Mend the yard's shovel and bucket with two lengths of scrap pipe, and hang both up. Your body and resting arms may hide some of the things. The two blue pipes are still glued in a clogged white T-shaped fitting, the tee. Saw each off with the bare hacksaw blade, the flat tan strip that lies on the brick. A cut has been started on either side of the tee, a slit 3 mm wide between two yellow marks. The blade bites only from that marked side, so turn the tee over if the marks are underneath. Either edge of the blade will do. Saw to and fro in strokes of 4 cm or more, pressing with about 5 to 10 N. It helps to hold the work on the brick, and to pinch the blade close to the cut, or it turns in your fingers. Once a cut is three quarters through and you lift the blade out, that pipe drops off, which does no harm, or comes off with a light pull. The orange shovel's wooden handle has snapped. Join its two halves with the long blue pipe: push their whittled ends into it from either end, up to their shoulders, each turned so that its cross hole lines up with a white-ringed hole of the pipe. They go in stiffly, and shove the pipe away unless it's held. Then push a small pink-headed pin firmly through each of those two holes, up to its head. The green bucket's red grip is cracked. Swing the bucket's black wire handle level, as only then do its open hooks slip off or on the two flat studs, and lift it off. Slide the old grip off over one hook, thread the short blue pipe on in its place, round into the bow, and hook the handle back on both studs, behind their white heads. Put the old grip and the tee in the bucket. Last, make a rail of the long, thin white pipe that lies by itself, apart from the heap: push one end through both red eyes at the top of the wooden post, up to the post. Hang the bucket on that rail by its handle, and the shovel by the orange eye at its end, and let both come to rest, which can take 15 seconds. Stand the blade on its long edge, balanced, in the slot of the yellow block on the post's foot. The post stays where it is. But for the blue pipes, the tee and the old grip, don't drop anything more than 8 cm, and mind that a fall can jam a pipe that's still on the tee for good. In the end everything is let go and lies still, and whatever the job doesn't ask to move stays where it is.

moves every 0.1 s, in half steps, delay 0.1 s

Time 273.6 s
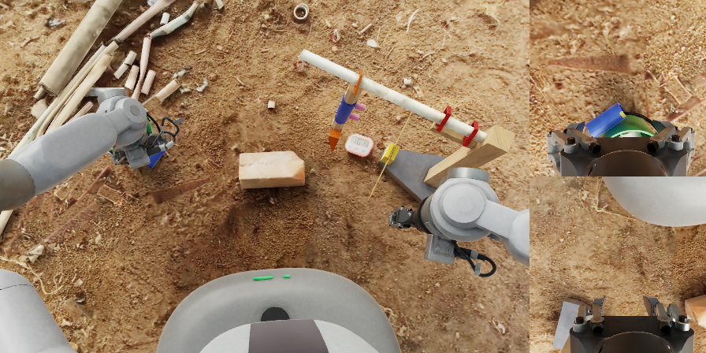C574 R577742289502600507402501519054e648632239 L426784339492600506411496456095e399650276

L503510516498462494500
L505512516498464494500
L505512514498466494500
L503510512498468494500
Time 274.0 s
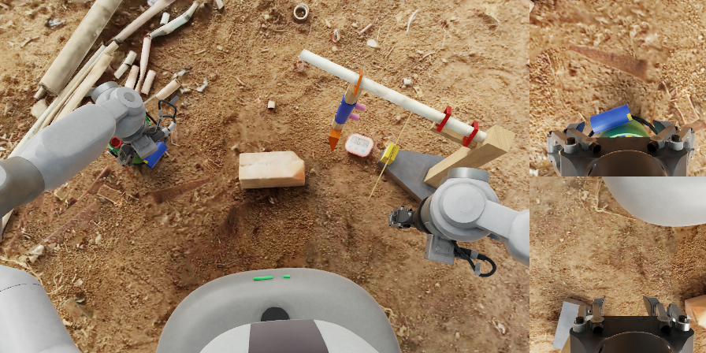C574 R577742289502600507402501519054e648632239 L427786342496600502425499434095e402653276

L503508512498476496500
L501508512498476496500
L503510512498472496500
L501510510498474496500
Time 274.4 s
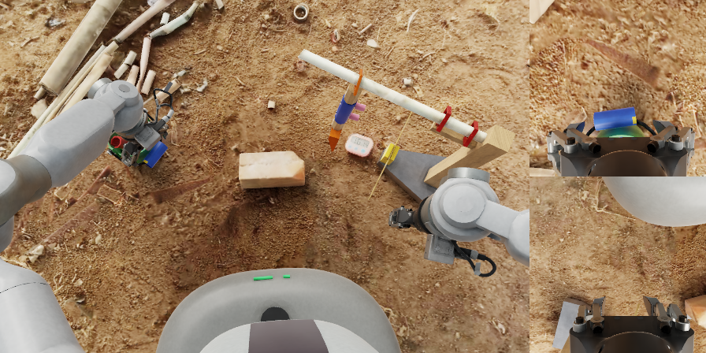C574 R577742289502600507402501519054e648632239 L428788344499600500439500421095e404656277

L502506506498488498500
L498502504
hold
hold
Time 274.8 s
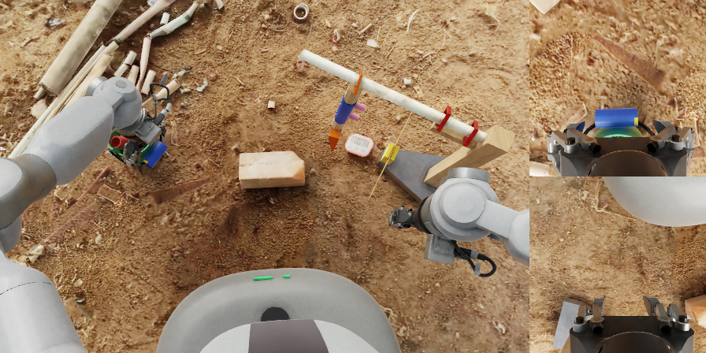C574 R577742289502600507402501519054e648632239 L428789345500600500443500418095e406659278

hold
L500522504500496500500
L495540508498494502500
L494540506
L491530507
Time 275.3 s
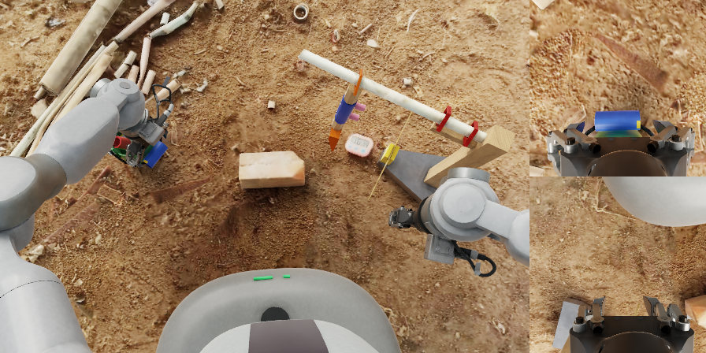C574 R577742289502600507402501519054e648632239 L428794345499600498444498417095e409661279

L492524505500498502500
L496522504
L498514504
L496512502
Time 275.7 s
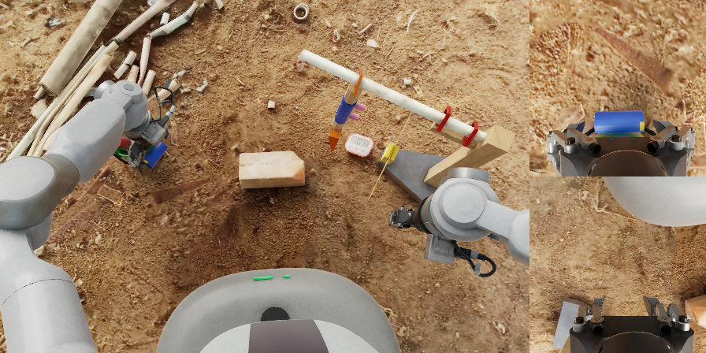C574 R577742289502600507402501519054e648632239 L427798346499600498445497417095e413665280

L498514502
L500516500
L498516500
L496514500
